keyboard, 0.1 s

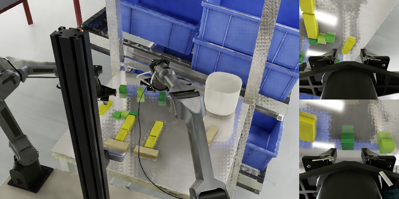R 45 839 1124, 7 84 53, -99 0 13, 53. L -204 782 983, 2 91 41, -100 -1 7, 54. Camera 887, 0 62 78, 100 1 0

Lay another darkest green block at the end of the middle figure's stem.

R> r1 L> x1
